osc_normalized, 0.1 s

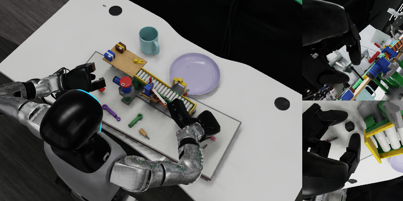R 363 -144 53, 6 39 -92, 99 -15 0, 31, tips -10 65 131, -9 106 130, -48 45 62. L 277 197 182, 86 0 -52, -14 96 -24, 25, tips 5 -72 131, 6 -102 130, -40 -46 63. Camera -286 -384 1383, 42 27 -86, 55 -84 0

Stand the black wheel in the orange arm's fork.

[0.000, 0.000, 0.000, 0.000, 0.000, 0.000, 1.00, 0.005, 0.039, -0.009, 0.009, -0.033, -0.009, 0.000, 0.000, 0.000, 0.000, 0.000, 0.000, 0.000, 0.000, 0.000, 0.55, 0.000, 0.000, 0.000, 0.000, 0.000, 0.000, 0.000, 0.000, 0.000]
